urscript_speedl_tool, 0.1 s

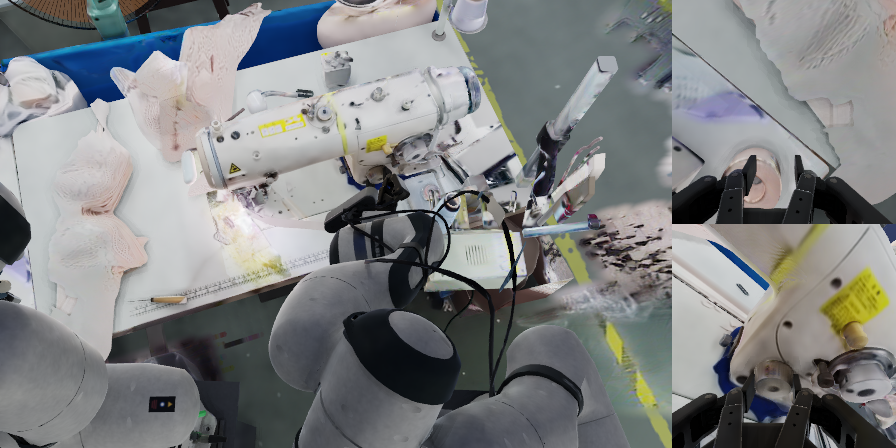R 108 1059 527, 6 36 93, 69 -69 22, 45. L -613 1075 279, 0 100 0, 85 0 -53, 45. Camera 1139, 2 93 37, 100 -2 0

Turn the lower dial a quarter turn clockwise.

speedl(in_tool([-0.001, -0.015, -0.012, 0.02, 0.00, -0.02]), a=5) # right
rq_move(84) # right
speedl(in_tool([-0.099, -0.033, -0.002, 0.00, 0.00, 0.00]), a=5) # left
rq_move(125) # left
